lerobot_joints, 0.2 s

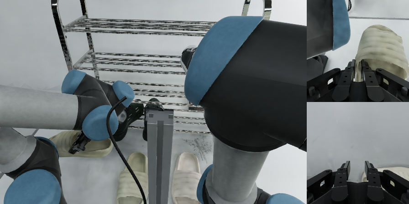R joints -215 -108 131 -113 -90 56, 348 -376 184, -1 1 -100, -100 2 1, 30. L joints -238 -114 139 -76 -77 -160, 217 306 159, -15 64 -75, 99 15 -6, 10. Camera -244 -20 693, 82 9 -57, 10 -99 0
{"right_j1.pos": -214.8, "right_j2.pos": -107.5, "right_j3.pos": 130.9, "right_j4.pos": -113.0, "right_j5.pos": -89.9, "right_j6.pos": 56.2, "right_grip.pos": 35, "left_j1.pos": -237.9, "left_j2.pos": -113.7, "left_j3.pos": 138.6, "left_j4.pos": -75.5, "left_j5.pos": -77.4, "left_j6.pos": -159.9, "left_grip.pos": 12}

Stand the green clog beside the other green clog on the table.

{"right_j1.pos": -214.8, "right_j2.pos": -107.5, "right_j3.pos": 130.9, "right_j4.pos": -113.0, "right_j5.pos": -89.9, "right_j6.pos": 56.2, "right_grip.pos": 35, "left_j1.pos": -231.7, "left_j2.pos": -110.3, "left_j3.pos": 139.8, "left_j4.pos": -84.3, "left_j5.pos": -85.1, "left_j6.pos": -172.2, "left_grip.pos": 0}
